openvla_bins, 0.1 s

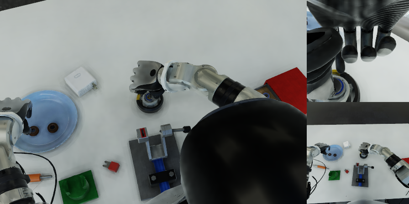R -17 -20 792, 1 48 88, 91 37 -21, 13, tips -3 -76 133, -5 -103 131, 5 -76 88, 19 -80 85, 30 -85 75. L -295 50 738, -1 52 86, -17 -84 51, 30, tips -3 75 135, -4 118 134, 7 79 84, 22 81 85, 36 82 77. Camera 714, 0 -50 -86

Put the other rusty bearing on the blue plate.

128 128 129 128 128 128 35 128 128 128 128 128 128 128 128 128 128 128 128 128 128 128 128 127 127 128 128 128 102 128 128 128 128 128 128 128 128 128 128 128 128 128 128 128
